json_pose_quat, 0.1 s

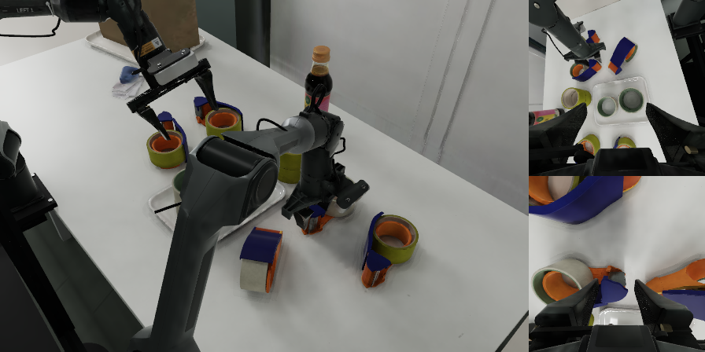R 414 -178 56, 4 1 -100, -100 -7 -4, 58. L 286 36 235, 14 -51 -85, -96 13 -24, 99. Camera -74 -582 749, 48 54 -69, 75 -66 0
{"right": {"position": [0.414, -0.178, 0.056], "rotation": [0.017, -0.731, 0.682, -0.008], "gripper": 0.058}, "left": {"position": [0.286, 0.036, 0.235], "rotation": [0.111, 0.610, -0.743, 0.252], "gripper": 0.099}}

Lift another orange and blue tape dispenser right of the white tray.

{"right": {"position": [0.416, -0.177, 0.048], "rotation": [0.027, -0.731, 0.682, -0.006]}, "left": {"gripper": 0.100}}
